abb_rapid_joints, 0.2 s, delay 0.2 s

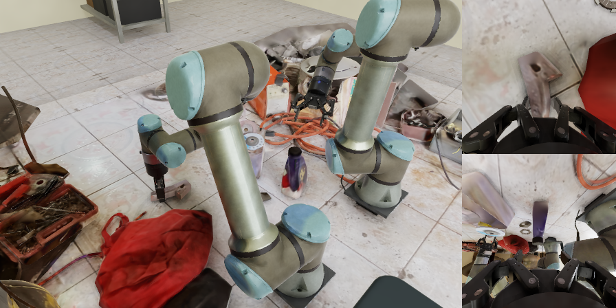R joints 48 -93 121 -64 -68 -162, 290 -177 239, -32 77 -55, -93 -36 3, 87. L joints 84 -62 115 -144 -90 -65, 546 310 18, 0 0 -100, -87 50 0, 63. Camera -252 719 884, 57 -54 -62, -68 -73 1
T_ROB_R: MoveAbsJ [48.4,-93.4,120.9,-64.4,-68.3,-161.9], vmax, fine, tool0;
T_ROB_R: g_MoveTo 87.5;
T_ROB_L: MoveAbsJ [84.3,-61.7,114.8,-143.8,-90.1,-65.1], vmax, fine, tool0;
T_ROB_L: g_MoveTo 62.8;

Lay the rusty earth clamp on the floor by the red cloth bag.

T_ROB_L: MoveAbsJ [84.3,-61.9,114.8,-143.6,-90.1,-65.1], vmax, fine, tool0;
T_ROB_L: g_MoveTo 80.9;
